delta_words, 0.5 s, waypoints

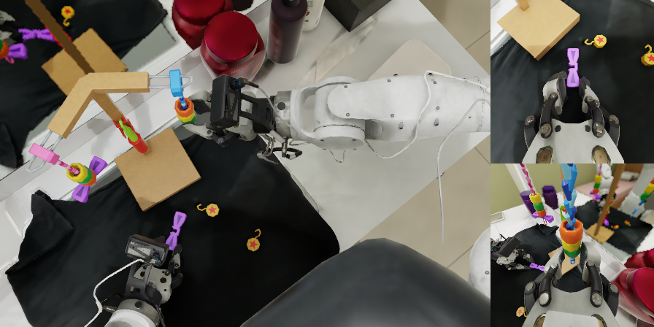R -93 741 242, -97 22 5, 6 0 100, 29. L -154 958 34, 22 61 76, 96 0 -28, 21. Camera 980, 0 98 21, 100 0 0

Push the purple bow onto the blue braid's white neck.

R right 0 tipaway 0 close 29 L up 24 near 1 tipaway 0 close 21
